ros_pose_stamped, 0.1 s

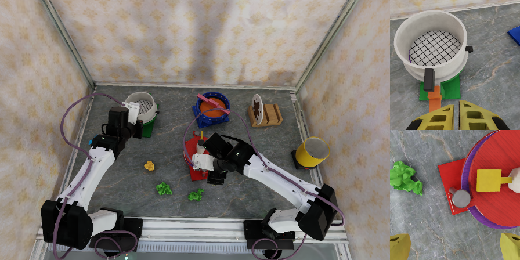R 200 -67 159, 19 25 -95, 98 -7 17, 72. L 379 236 201, 74 -13 -66, -18 -98 -1, 0. Camera -108 11 995, 50 -1 -87, 1 -100 2
right_pose: {position: {x: 0.1997, y: -0.0666, z: 0.1592}, orientation: {x: -0.716, y: -0.680, z: -0.156, w: 0.027}}
right_gripper: {position: 0.0723}
left_pose: {position: {x: 0.3791, y: 0.2364, z: 0.2008}, orientation: {x: 0.908, y: -0.081, z: 0.410, w: 0.033}}
left_gripper: {position: 0.0000}

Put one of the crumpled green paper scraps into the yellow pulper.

right_pose: {position: {x: 0.1538, y: -0.0351, z: 0.1285}, orientation: {x: -0.601, y: -0.798, z: -0.050, w: 0.004}}
right_gripper: {position: 0.0730}
left_pose: {position: {x: 0.3921, y: 0.2438, z: 0.2266}, orientation: {x: 0.874, y: -0.066, z: 0.480, w: 0.037}}
